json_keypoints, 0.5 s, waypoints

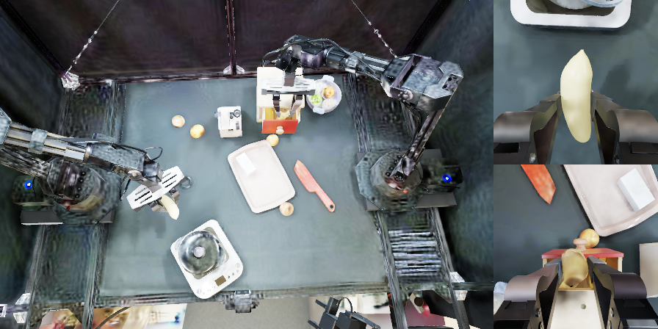R 193 -148 138, -32 2 -95, 6 100 0, 26. L -66 196 90, -17 -12 -98, -54 84 -1, 22. Camera -284 -14 951, 36 -1 -93, -5 -100 0
{"right": {"points": [230.9, -150.8, 251.5, 191.4, -171.3, 137.7, 194.4, -125.6, 137.6]}, "left": {"points": [-45.3, 210.1, 206.9, -77.3, 213.3, 89.5, -54.8, 178.3, 89.7]}}

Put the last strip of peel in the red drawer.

{"right": {"points": [234.1, -152.2, 228.4, 205.7, -169.3, 111.8, 208.0, -134.7, 111.3]}, "left": {"points": [-45.3, 210.2, 206.9, -74.5, 208.9, 89.5, -57.5, 182.6, 89.7]}}
